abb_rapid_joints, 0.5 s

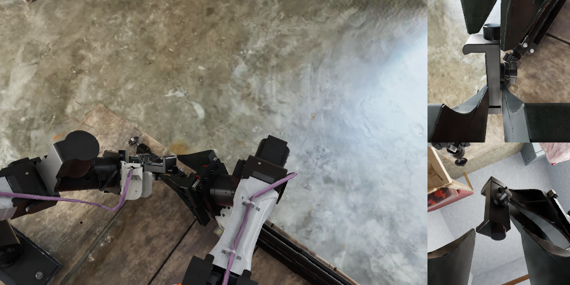R joints 13 114 82 -66 -54 107, 312 14 164, -26 77 -58, -93 -4 37, 54. L joints -22 63 28 3 16 36, 289 69 136, 64 -57 -51, -76 -53 -37, 13. Camera 142 -196 1143, 25 18 -95, 58 -81 0
T_ROB_R: MoveAbsJ [13.1,113.9,82.0,-66.1,-54.3,107.3], vmax, fine, tool0;
T_ROB_R: g_MoveTo 54.1;
T_ROB_L: MoveAbsJ [-22.5,62.7,27.6,3.4,16.4,35.6], vmax, fine, tool0;
T_ROB_L: g_MoveTo 13.3;

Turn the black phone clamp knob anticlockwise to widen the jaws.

T_ROB_R: MoveAbsJ [12.8,114.4,82.5,-66.0,-54.5,106.3], vmax, fine, tool0;
T_ROB_R: g_MoveTo 0.0;
T_ROB_L: MoveAbsJ [-22.4,63.0,27.7,3.4,16.2,35.6], vmax, fine, tool0;
T_ROB_L: g_MoveTo 0.0;
